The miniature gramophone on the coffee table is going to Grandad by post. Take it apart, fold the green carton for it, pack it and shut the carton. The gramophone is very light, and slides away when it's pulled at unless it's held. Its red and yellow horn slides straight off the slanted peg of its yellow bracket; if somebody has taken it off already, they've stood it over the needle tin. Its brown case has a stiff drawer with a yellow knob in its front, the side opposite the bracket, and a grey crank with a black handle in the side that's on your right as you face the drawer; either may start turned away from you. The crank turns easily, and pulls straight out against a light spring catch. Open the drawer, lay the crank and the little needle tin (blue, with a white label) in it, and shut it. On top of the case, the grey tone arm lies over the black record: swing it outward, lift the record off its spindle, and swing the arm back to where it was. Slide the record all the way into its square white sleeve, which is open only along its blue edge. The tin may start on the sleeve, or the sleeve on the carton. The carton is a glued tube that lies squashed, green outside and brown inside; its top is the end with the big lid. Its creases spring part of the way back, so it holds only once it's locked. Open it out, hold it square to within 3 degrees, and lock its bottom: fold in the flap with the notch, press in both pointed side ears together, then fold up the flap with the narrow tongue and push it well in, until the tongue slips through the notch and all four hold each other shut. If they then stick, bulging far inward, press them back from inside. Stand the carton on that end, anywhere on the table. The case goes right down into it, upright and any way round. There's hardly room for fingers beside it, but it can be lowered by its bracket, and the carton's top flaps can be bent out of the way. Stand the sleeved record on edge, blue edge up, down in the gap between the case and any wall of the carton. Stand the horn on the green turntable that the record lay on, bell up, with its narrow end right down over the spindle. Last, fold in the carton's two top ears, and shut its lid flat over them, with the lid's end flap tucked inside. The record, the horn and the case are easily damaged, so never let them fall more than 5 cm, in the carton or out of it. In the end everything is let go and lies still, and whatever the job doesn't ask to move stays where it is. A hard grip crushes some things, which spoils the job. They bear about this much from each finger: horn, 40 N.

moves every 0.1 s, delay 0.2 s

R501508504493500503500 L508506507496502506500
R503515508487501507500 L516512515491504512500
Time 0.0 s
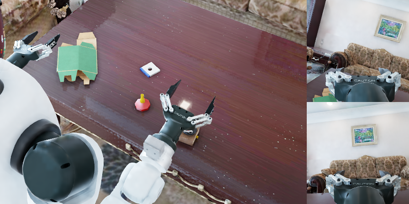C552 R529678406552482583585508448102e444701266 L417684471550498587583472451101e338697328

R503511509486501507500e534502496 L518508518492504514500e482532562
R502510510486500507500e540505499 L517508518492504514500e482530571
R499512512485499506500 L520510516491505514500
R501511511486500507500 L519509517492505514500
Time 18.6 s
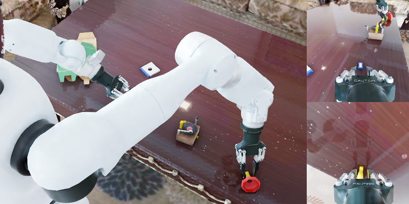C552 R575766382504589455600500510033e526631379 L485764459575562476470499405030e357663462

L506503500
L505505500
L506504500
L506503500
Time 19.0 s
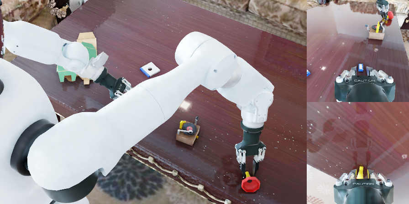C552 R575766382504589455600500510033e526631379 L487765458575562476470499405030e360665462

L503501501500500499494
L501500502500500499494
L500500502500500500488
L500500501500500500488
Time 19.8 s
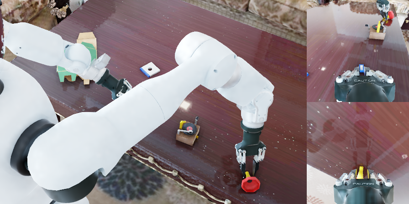C552 R575766382504589455600500510033e526631379 L489767458575561475469500405014e361666462

L500500500500500500495
L500500500500500500504
hold
hold
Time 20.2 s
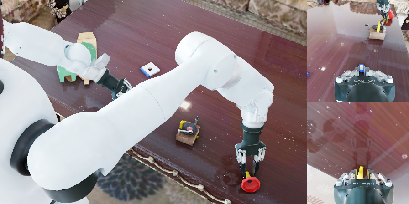C552 R575766382504589455600500510033e526630379 L489767458575561475469499405013e361666462

hold
R500487505 L503490495
R499473511 L507481490500499500500
R501478510 L515483479500498499500
R502492503 L519492470500497499500
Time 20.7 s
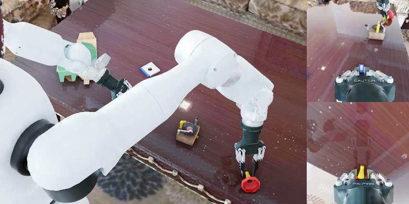C552 R574763383504589455600500510033e525629380 L489765457575562476470499405013e361666462

R500500496 L518498467499498500500
R500500497 L518498468499498500500
R500500497 L520498470500497499500e507516495
R501500498 L520499466500497499500e508519494
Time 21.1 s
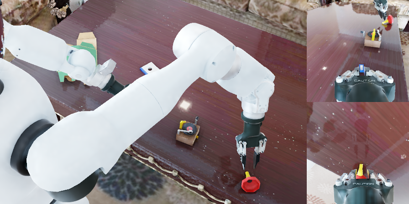C552 R574759385505589456599500510033e525625380 L496762447576562480474500403013e363667462

L520498467499497500500
L520497467499497500500
L518498471
L517499469500498499500
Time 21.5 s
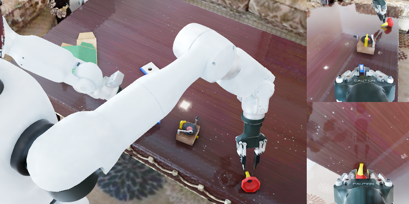C552 R574759385504589455600500510033e525625380 L504762435577562484480500402013e367673460

L520498471500496499500e514521490
L517499469e513520489
L518498472499498499500
L519498474500496500500
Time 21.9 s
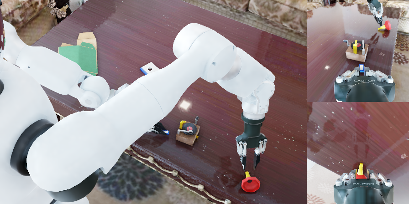C552 R575759385504589455600500510033e525625380 L511763422578562487484500401013e374680457

L519499468500497500500
L513498479
L509500484499499500500
L510501487500498500500
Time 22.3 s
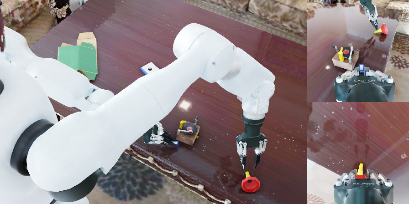C552 R575759385504589455600500510033e525625380 L518762412578561490488500401013e381686453

L510501483500498500500e509514489
L508501488e506512490
L506501492
L505500496500499499500
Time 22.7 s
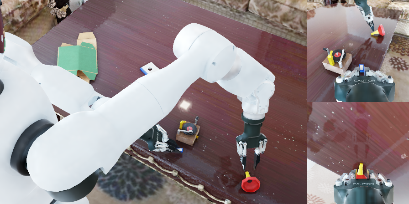C552 R575759385504589455600500510033e525625380 L521763405578562492490500400013e384690449

L503503498
L502505498
L501507499
L501508498
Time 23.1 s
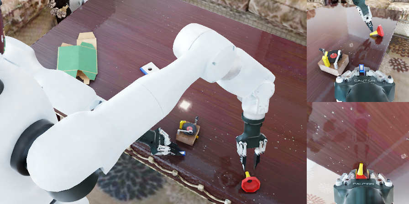C552 R575759385504589455600500510033e525625380 L523764403579561493491499400013e386692447

L501506498
L500503499500500500515
L500501499500500500515
L500501499500500500511
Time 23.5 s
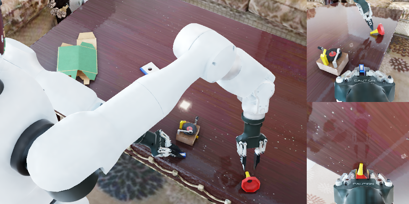C552 R575759385504589455600500510033e525625380 L523766403579561493492500400015e387693447

hold
hold
hold
hold
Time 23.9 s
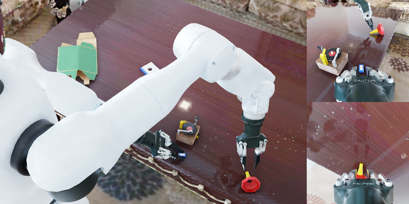C552 R575759385504589455600500510033e525625380 L523766403579561493492499400027e386693447

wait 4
R495500505505496503494 L488490498500502501540
R491500510509493507494 L477481495500504501540
R490498509508494506488 L479481496500504500540
R488499511509493507490 L479488497500509500529
R484499514512490509493 L475492501500514501517
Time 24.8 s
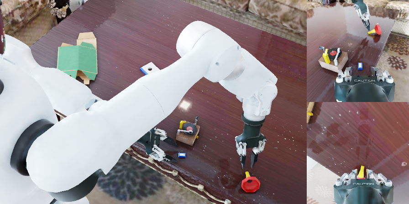C552 R573760386503592461599504515029e526623378 L519763403578562492489500401057e383691449

R485498513512491508500 L485494521501513501507
R485498512510492508500 L497494531501511501500
R488499511508493506500e511495481 L502496534501508501500
R489499511509493506500e513496478 L505499535501506501500
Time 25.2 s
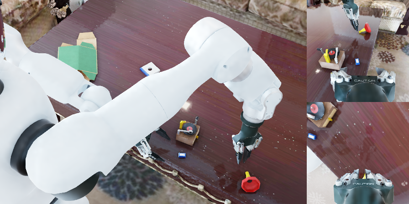C552 R569759391497597476595510528019e529617372 L510759403575562478472499404085e377682456

R486499514511492508500 L509500535501505501500e506492504
R489498510508493506500 L510499531501503501500e505496502
R490498510508494506500 L511498530500503500500
R489498512509493507500 L512498533500504500500
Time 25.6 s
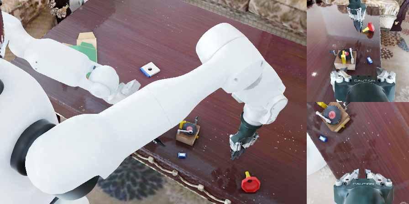C552 R564759396488599489590515542019e533615364 L513758418571564470461500408085e379675459

R491498509508493506500 L512498536501503501500
R489498512510492507500 L507499521
R487499515512490508500 L502499507
R487500514513490509500 L500500500
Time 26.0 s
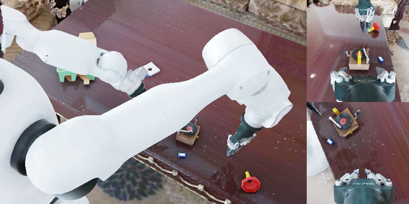C552 R560759400480598500583517553019e536616360 L517757429569564466456499410085e383673460

R486499514513490510500e511515482
R488499514513490509500e510518483
R487499516514490509500
R486499516513489509500
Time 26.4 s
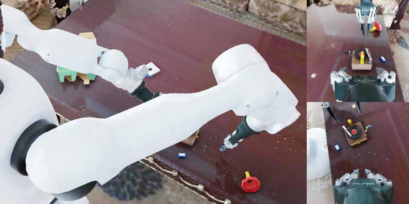C552 R554758405466593514571516568019e539621354 L518757430569564466456499410085e384672460

R487500515512490509500
R493500511508495505500
R495500509507496504500
R492498511508493505500
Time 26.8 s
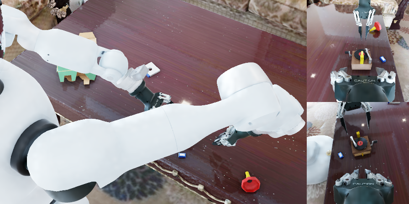C552 R549758411452584524558511580019e541629351 L518757430569564466456499410085e384672460

R492500510508494505500e503523493
R496500507505497503500e504516490
R497499506504498503500
R495498508505496503500
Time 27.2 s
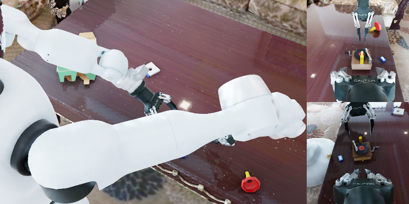C552 R546758414444578527551506586019e542636350 L518757430569564466456499410085e384672460

R494499508506496503500
R495499508505496504500e500519495
R495499507505496504500e500522494
R498499508504498502500
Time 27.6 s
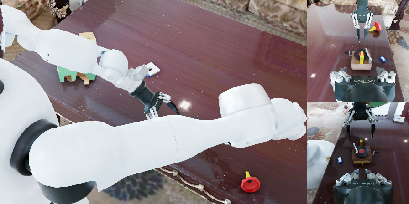C552 R544758415440574530547503588019e542640349 L518757430569564466456499410085e384672460

R500500503
R499499503
R498499502
R499499502
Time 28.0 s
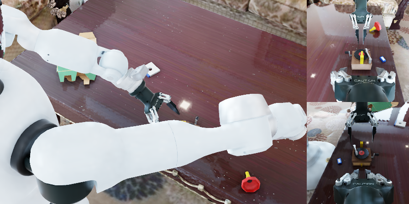C552 R543758417437571530544501590019e542646348 L518757430569564466456499410085e384672460

R499499502
R499499502
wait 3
L506506496
L511511494
L512513493
L509511497
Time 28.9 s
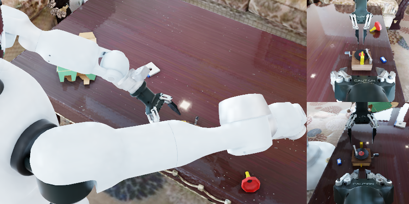C552 R543758417436571530543501590019e542646348 L520758429569564466456499410085e385673460

L507510497
L505508498
L504507498
L504507499
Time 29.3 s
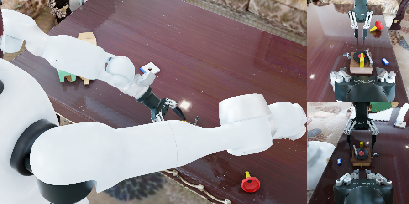C552 R543758417436571530543501590019e542646348 L524762426569564466456499410085e390676458

L504507498
L504507498
L503505498
L501503499501501500460
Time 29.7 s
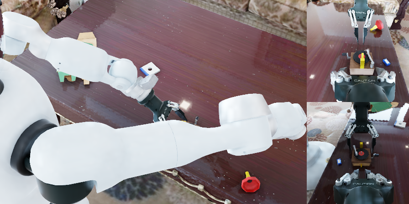C552 R543758417436571530543501590019e542646348 L526764426569564466456499410085e392677456

L499502500501501500460
L499502500500500500460
L499501500500500500460
L499501500500500500460
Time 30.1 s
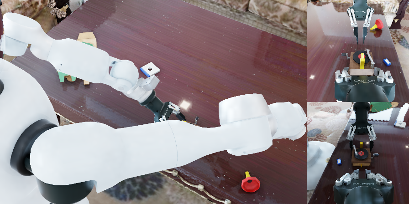C552 R543758417436571530543501590019e542646348 L526765425569564466456500410068e393677456

L499501500500500500460
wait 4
R494506503500501500500
R489510505
R485512502
